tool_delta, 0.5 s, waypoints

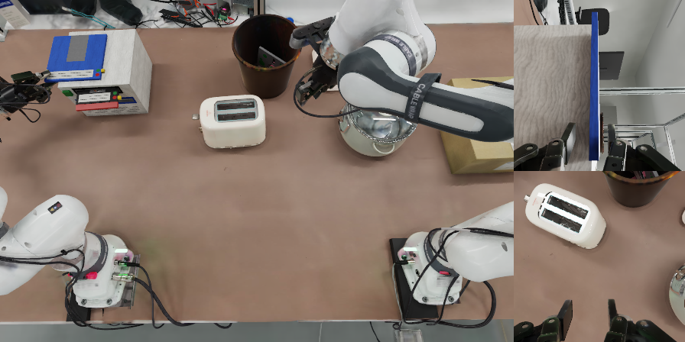R 133 679 457, -20 98 6, 84 13 52, 41. L -720 869 672, 79 -1 61, -1 -100 0, 35. Camera 1061, -1 94 35, 100 1 0

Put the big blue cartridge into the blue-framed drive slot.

R500500500500500500499 L497502501501501500465
